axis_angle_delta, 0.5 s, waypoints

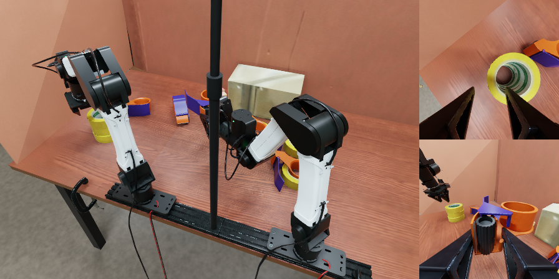R 278 138 195, 56 83 -3, 83 -56 2, 41. L 199 594 157, 24 34 -91, 80 -60 -1, 50. Camera -396 -123 733, 70 26 -67, 35 -94 0

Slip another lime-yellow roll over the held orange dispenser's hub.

right gripper: 0.0
left position: 1.8 1.2 -4.7; rotation: -0.81 0.08 -0.58 1.2; gripper: 5.1
